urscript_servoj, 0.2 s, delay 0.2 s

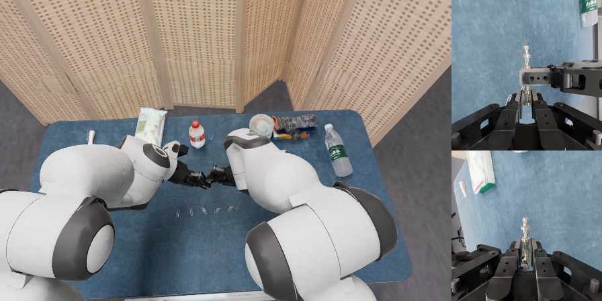R joints 39 11 -21 -142 92 140 -94, 457 -19 114, 17 68 -71, -17 -69 -70, 11. L joints -4 13 -11 -139 -67 133 9, 432 8 117, -10 -70 -70, -18 -68 71, 11. Camera 32 -46 1084, 49 -2 -87, -2 -100 1
servoj([0.6780, 0.1905, -0.3670, -2.4849, 1.6049, 2.4458, -1.6410]) # right
rq_move(221) # right
servoj([-0.0709, 0.2196, -0.1868, -2.4194, -1.1755, 2.3174, 0.1550]) # left
rq_move(222) # left

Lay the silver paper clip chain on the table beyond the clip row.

servoj([0.6738, 0.1905, -0.3670, -2.4847, 1.6049, 2.4394, -1.6423]) # right
rq_move(255) # right
servoj([-0.0718, 0.2196, -0.1856, -2.4181, -1.1755, 2.3153, 0.1550]) # left
rq_move(243) # left
